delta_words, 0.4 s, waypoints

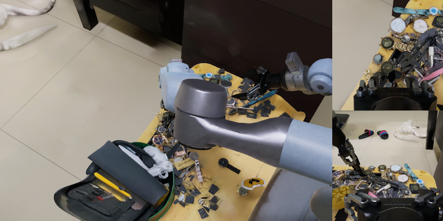R 235 1017 789, -76 57 31, 40 4 91, 103. L 30 1094 741, 2 96 29, 100 -1 -3, 58. Camera 1149, 0 83 56, 100 0 0

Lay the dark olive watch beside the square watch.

L left 11 down 7 away 10 tipaway 0 open 1
